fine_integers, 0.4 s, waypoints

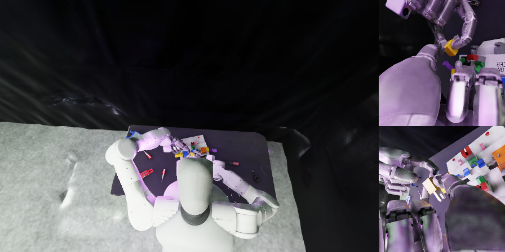R 394 31 204, 88 45 -18, 45 -89 -4, 13, tips -36 -84 195, -33 -103 194, -18 -75 99, 1 -78 91, 19 -87 80. L 408 52 211, -53 -78 -33, 43 9 -90, 34, tips -45 75 198, -43 117 198, -17 75 101, 3 76 93, 21 82 84. Camera -86 36 1324, 53 2 -85, 8 -100 2
39377,3137,20384,-21411,-4710,-17688,1340,-3600,-8412,19524,-3307,-10331,19408,-1757,-7466,9887,112,-7829,9054,1933,-8684,8012,40815,5218,21132,-10645,-21904,17053,3367,-4487,7467,19779,-4293,11653,19814,-1658,7480,10082,284,7553,9271,2060,8247,8411

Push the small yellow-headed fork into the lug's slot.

39377,3125,20383,-21427,-4729,-17674,912,-3600,-8408,19526,-3308,-10332,19409,-1756,-7465,9888,112,-7829,9054,1933,-8685,8012,39541,3256,20330,-10649,-21905,17093,3636,-4479,7484,19774,-4282,11626,19806,-1658,7480,10082,284,7553,9271,2060,8247,8411
